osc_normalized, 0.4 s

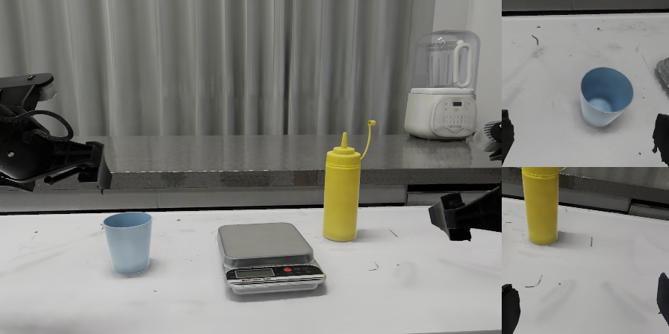R 179 -284 136, 94 5 -33, 11 -98 15, 99. L 223 241 164, 80 -17 -58, -16 -98 6, 99. Camera -285 19 291, 98 -4 -21, -4 -100 0

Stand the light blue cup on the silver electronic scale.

[0.000, 0.000, 0.000, 0.000, 0.000, 0.000, -1.00, 0.091, -0.094, -0.127, 0.103, 0.237, -0.095, -1.00]
